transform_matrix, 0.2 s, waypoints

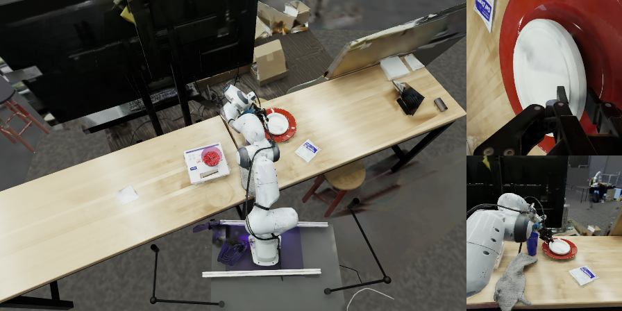R 704 -27 45, -19 -73 -65, 16 63 -76, 25. Camera -407 197 1686, 46 -1 -89, 0 -100 1
matrix: -0.967 0.163 -0.194 0.704 0.253 0.634 -0.731 -0.027 0.004 -0.756 -0.654 0.045; gripper: 0.025

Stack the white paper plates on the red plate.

matrix: -0.967 0.163 -0.194 0.704 0.253 0.634 -0.731 -0.021 0.004 -0.756 -0.654 0.051; gripper: 0.024
